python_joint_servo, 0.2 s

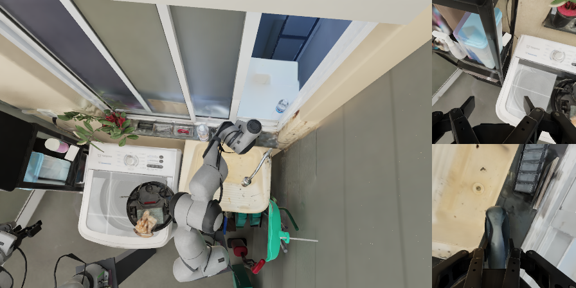R joints 3 35 -43 -100 33 130 -149, 568 -719 158, 12 -4 -99, 99 6 12, 38. L joints 4 -63 6 -162 2 126 7, 350 384 385, 46 0 -89, -1 -100 -1, 88. Camera 261 -467 1496, 22 -5 -97, -23 -97 0
right.servo_j([0.044, 0.610, -0.757, -1.752, 0.581, 2.261, -2.595])
right.gripper.move(0.038)
left.servo_j([0.072, -1.102, 0.102, -2.823, 0.038, 2.201, 0.126])
left.gripper.move(0.088)

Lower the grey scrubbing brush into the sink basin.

right.servo_j([0.049, 0.606, -0.759, -1.764, 0.568, 2.270, -2.589])
right.gripper.move(0.000)
